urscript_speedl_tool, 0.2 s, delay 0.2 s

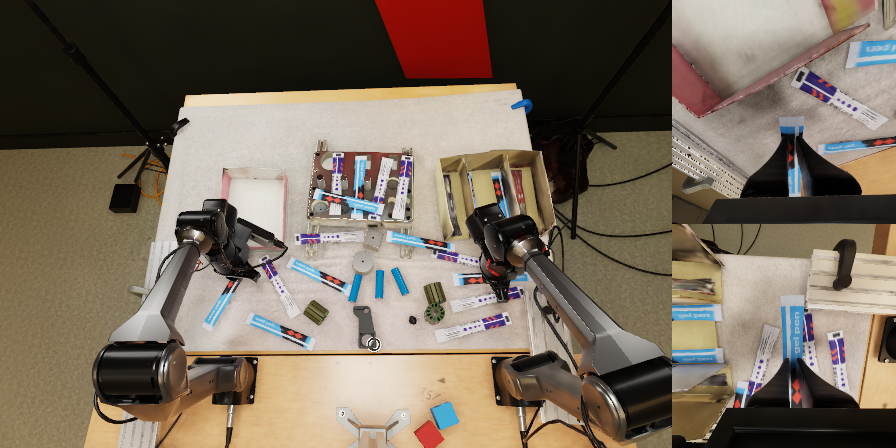R 261 887 236, 19 98 -3, 4 -3 -100, 8. L -297 896 252, -5 99 -11, 88 -1 -47, 8. Camera 955, -8 92 38, 100 8 0

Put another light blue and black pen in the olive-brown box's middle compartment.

speedl(in_tool([0.001, -0.001, -0.003, 0.00, 0.00, 0.00]), a=5) # right
rq_move(255) # right
speedl(in_tool([0.001, -0.001, -0.026, 0.00, 0.00, 0.00]), a=5) # left
rq_move(255) # left
